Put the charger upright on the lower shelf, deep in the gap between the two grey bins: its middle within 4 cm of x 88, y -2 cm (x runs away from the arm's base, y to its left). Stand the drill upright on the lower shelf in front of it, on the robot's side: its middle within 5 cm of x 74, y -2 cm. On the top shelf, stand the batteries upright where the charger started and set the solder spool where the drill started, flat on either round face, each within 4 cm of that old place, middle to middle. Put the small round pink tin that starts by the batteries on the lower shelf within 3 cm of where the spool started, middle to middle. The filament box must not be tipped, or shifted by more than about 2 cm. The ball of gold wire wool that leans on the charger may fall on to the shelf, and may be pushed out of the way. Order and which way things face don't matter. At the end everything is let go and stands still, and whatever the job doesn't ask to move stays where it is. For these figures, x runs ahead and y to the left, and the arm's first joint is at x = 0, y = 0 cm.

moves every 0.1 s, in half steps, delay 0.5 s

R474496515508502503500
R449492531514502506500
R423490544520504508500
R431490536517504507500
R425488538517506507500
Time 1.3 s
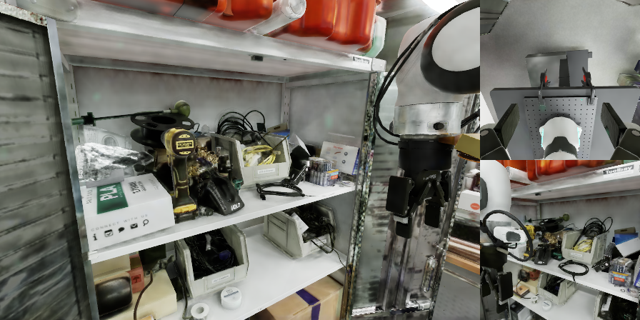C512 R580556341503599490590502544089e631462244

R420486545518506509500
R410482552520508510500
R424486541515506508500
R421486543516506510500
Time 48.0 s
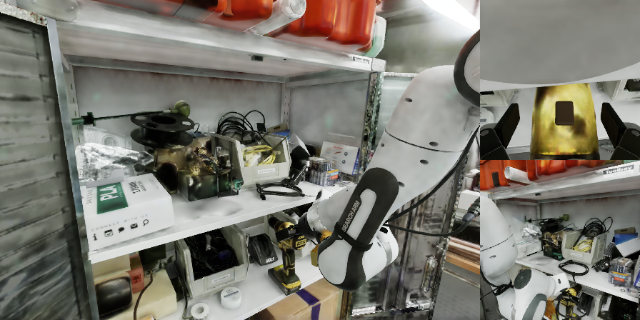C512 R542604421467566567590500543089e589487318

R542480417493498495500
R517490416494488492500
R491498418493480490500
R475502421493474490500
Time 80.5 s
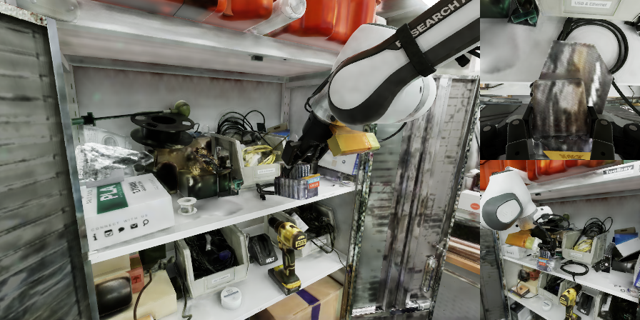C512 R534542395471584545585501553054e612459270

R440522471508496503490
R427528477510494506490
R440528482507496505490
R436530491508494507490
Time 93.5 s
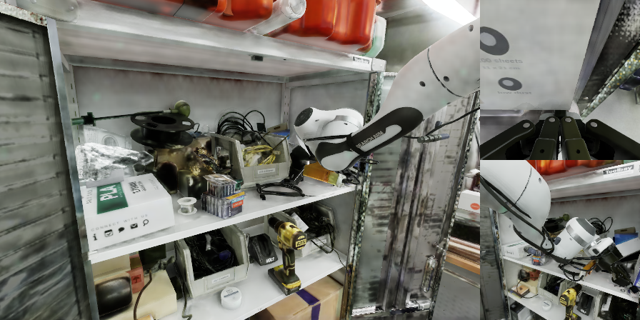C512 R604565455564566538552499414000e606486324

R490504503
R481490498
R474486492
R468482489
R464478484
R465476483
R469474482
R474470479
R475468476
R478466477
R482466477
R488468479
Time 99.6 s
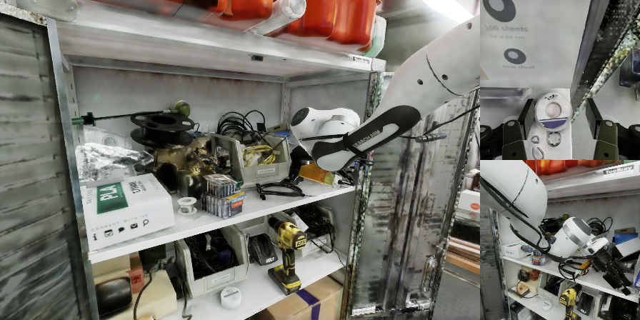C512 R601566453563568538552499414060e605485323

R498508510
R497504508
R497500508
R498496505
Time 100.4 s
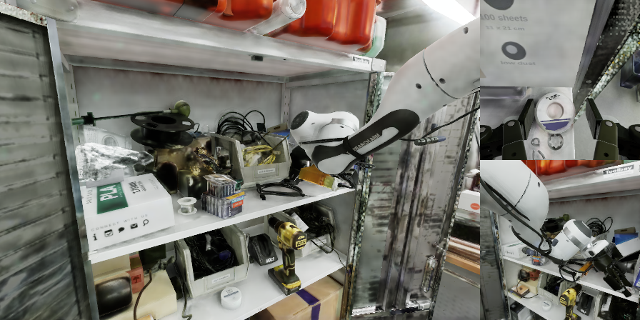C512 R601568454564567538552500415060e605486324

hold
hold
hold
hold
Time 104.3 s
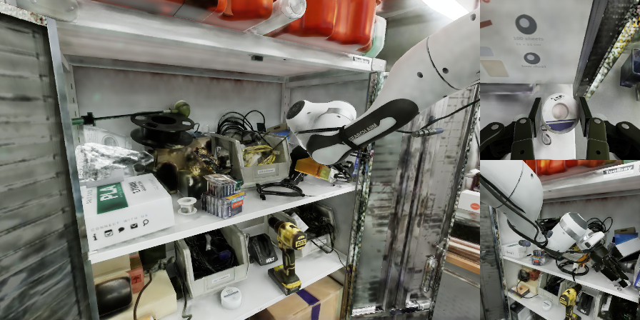C512 R597560452563567539552500415044e604484322

R458470449492480511490
R451462439491474513490
R447464432492470515490
R453472434492472515490
R455482429489468514490
R454490422488464512490
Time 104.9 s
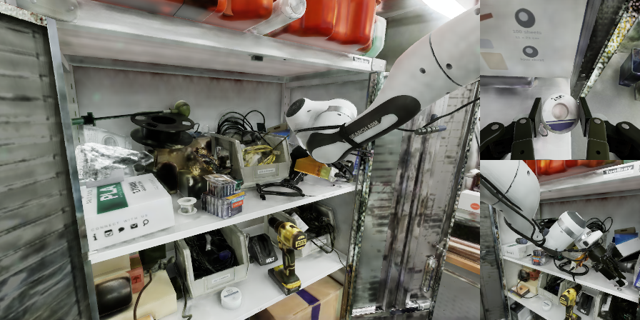C512 R594559448561570539555498417044e605481318

R459496429490464511490
R461504423489462510490
R459510420487458511490
R467510432491464509490
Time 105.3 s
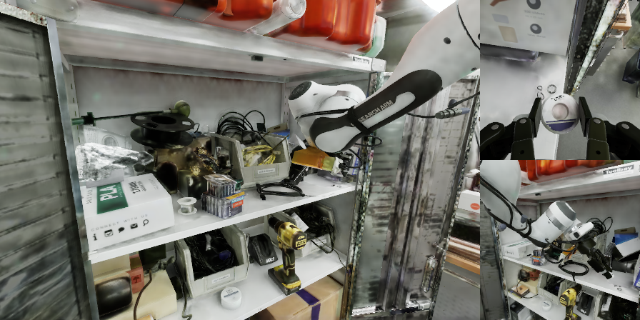C512 R585553439551575542566498425044e607473309

R465510428490462507490
R462512425490460507490
R467510436492464506490
R465510432490462507490
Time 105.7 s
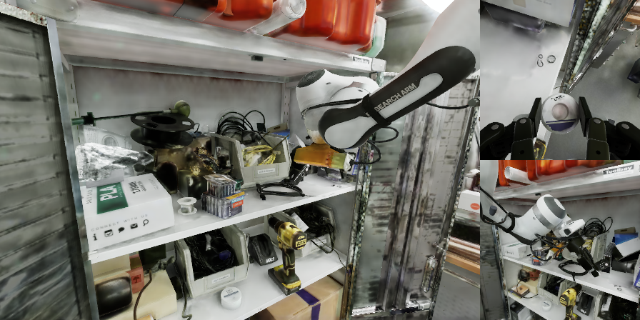C512 R579554428539581544578496438044e609467299

R462510430490460507490
R467506440493464508490
R463508438495462507490
R460512435493460508490
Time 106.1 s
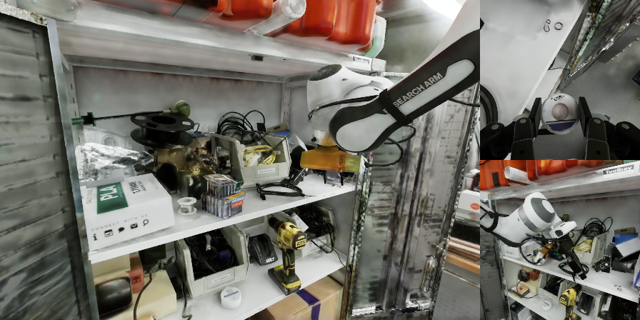C512 R573556417528585544588495453044e610463290

R462512445494464505490
R457516443495462504490
R449522440496460506490
R451520448496464506490
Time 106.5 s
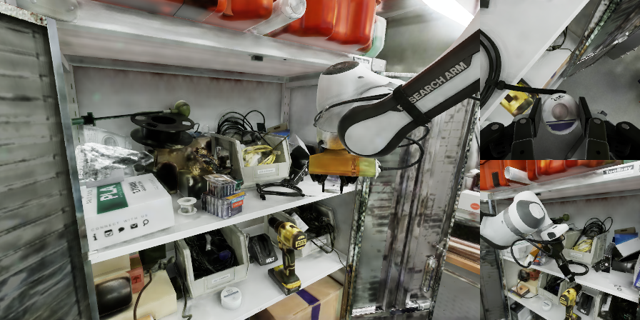C512 R568559407518589542595496470044e611461282

R448526447496462506490
R445530451498460505490
R449530458500462504490
R445538460501462506490
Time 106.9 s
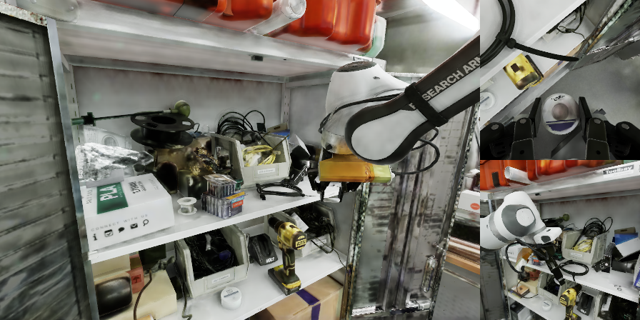C512 R562564396506592539600497490044e611460276

R442542463501462506490
R442544468501462506490
R438552472502462508490
R432560479503462507490
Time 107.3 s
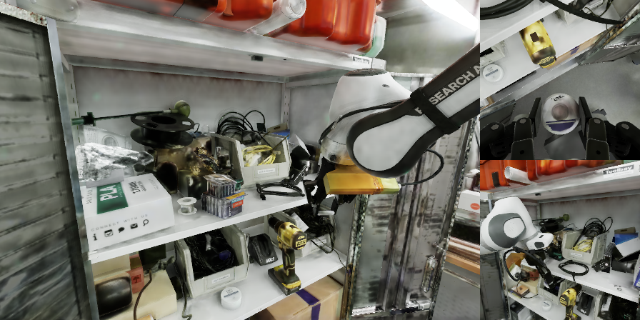C512 R555569388498593536600499507044e611459274

R430568483503462507490
R427574486504462509490
R423578488504462509490
R422580491504462509490
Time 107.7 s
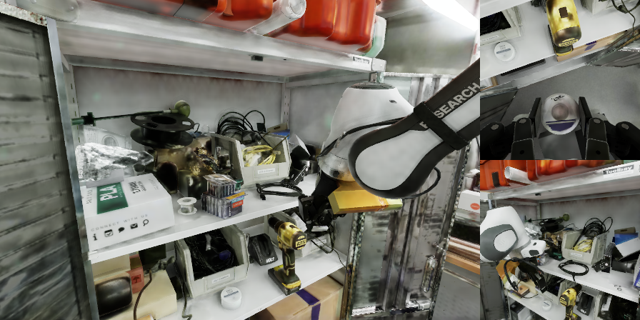C512 R548576380489593534596502527044e610460275

R437560497503472507490
R435558498503470507490
R429560496503468507490
R421566493506464508490
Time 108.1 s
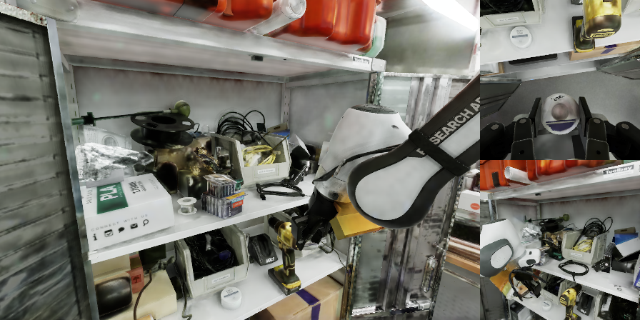C512 R541585376481593532591503542044e609461280

R430554498504472509490
R424558503504472509490
R419560508507470510490
R409566509507466510490
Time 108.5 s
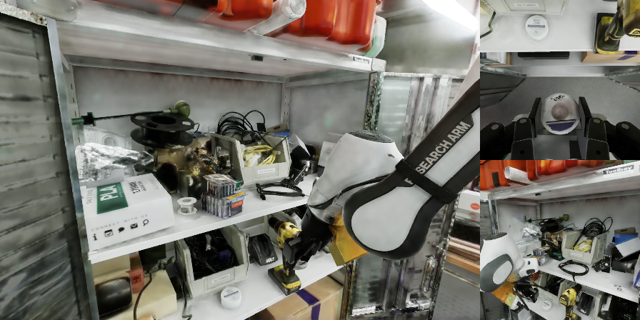C512 R535595373475592530584505555044e606463289

R418558510505472511490
R415562517505474511490
R411564523508474512490
R403570525511472513490
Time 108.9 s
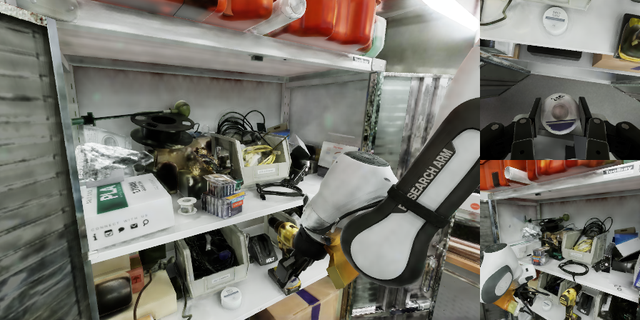C512 R527605370469591527574506567044e602468299

R413560522508478512490
R409560528509480514490
R406560534511480513490
R399562540511480514490
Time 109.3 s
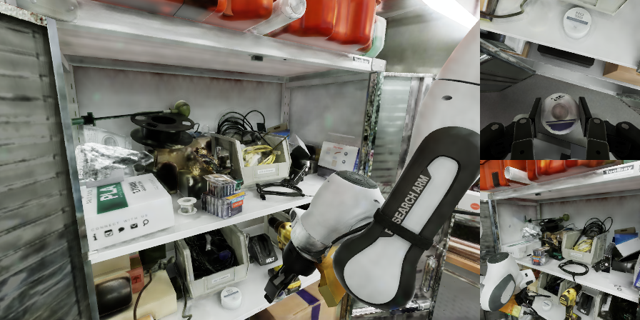C512 R520612369464590524566506575044e597474307

R412554534511484513490
R407554538511486514490
R404554544512486516490
R397556549513486518490
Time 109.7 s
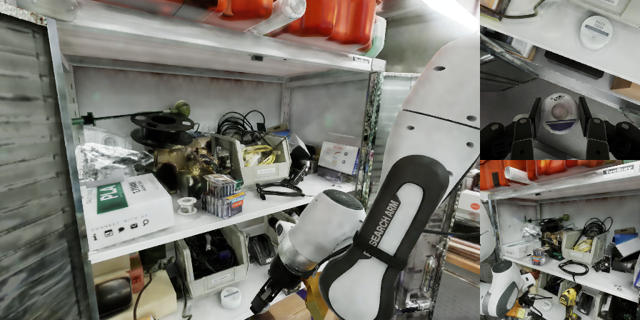C512 R511620370458588523558506581044e591482314

R410550543512490516490
R410552548512490516490
R406552550513492518490e462606541
R398552556513492518490
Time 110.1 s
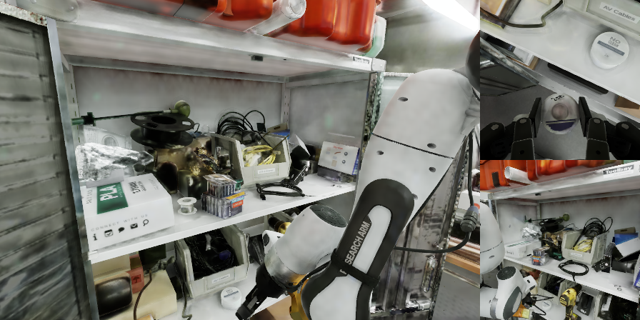C512 R502627374454585524553504585044e585491320

R411544550512494516490
R413544546510496517490
R419540539508496516490
R426538536508498516490
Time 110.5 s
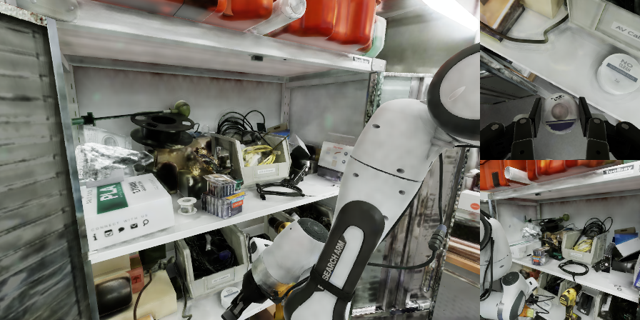C512 R492634379448581527548502588044e579502325

R432534533507498514490
R439530530507498514490
R449522523504500513490
R455520517503500512490
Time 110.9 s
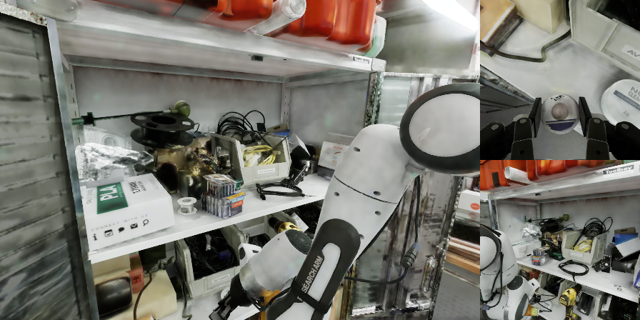C512 R484639384445578528546500589044e576511327

R460518515503500510490
R462518514503500510490
R464520513502500508490
R465520510502500508490
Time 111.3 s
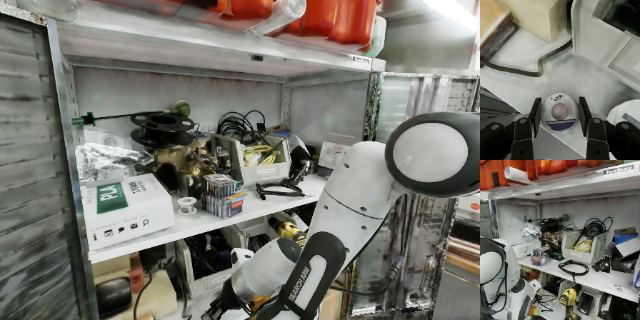C512 R479643387443576530545499589044e574518329

R469518508502500508490
R470518508502500508490
R475514508501500506524
R477510507501500506524
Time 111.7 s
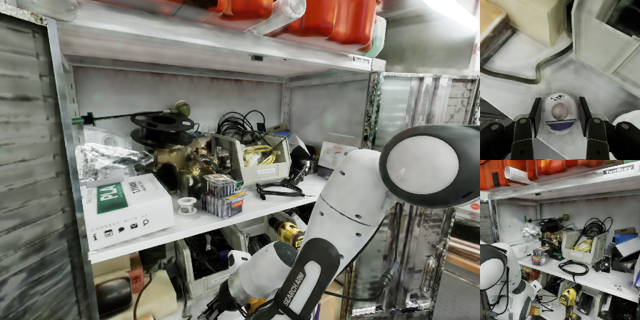C512 R477645388442576530545499589044e573522329

R478508506499500507524
R478506506499500507517
R479506503499500507507
R482506504501500506500
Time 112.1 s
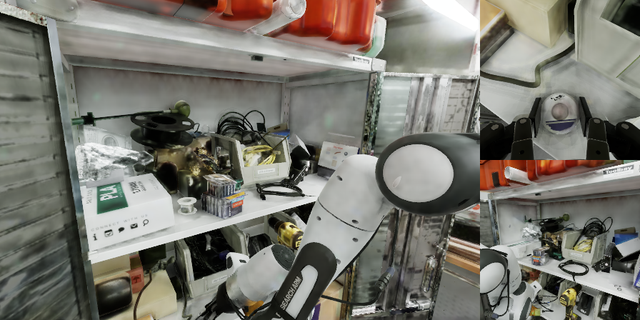C512 R476647389441575530545499589044e572524329

R489506505
R495502504
hold
R501496502
